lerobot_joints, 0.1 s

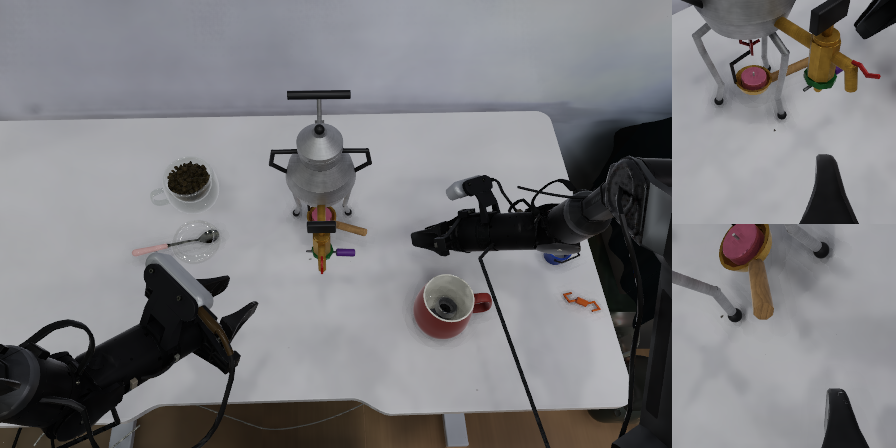R joints -6 144 -65 -83 -47 62, 409 -175 72, 31 72 -63, 51 -68 -53, 32. L joints -29 96 -8 13 -55 -1, 241 113 236, 62 -61 -50, -69 -72 3, 43. Camera -1 0 850, 49 -2 -87, -4 -100 1
{"right_j1.pos": -5.6, "right_j2.pos": 143.7, "right_j3.pos": -64.7, "right_j4.pos": -83.2, "right_j5.pos": -47.3, "right_j6.pos": 61.9, "right_grip.pos": 32, "left_j1.pos": -29.3, "left_j2.pos": 95.9, "left_j3.pos": -7.8, "left_j4.pos": 13.3, "left_j5.pos": -54.8, "left_j6.pos": -0.8, "left_grip.pos": 43}

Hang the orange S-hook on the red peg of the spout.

{"right_j1.pos": -8.8, "right_j2.pos": 141.7, "right_j3.pos": -62.2, "right_j4.pos": -85.8, "right_j5.pos": -42.0, "right_j6.pos": 58.1, "right_grip.pos": 33, "left_j1.pos": -23.3, "left_j2.pos": 95.6, "left_j3.pos": -7.8, "left_j4.pos": 24.4, "left_j5.pos": -56.0, "left_j6.pos": -2.3, "left_grip.pos": 43}
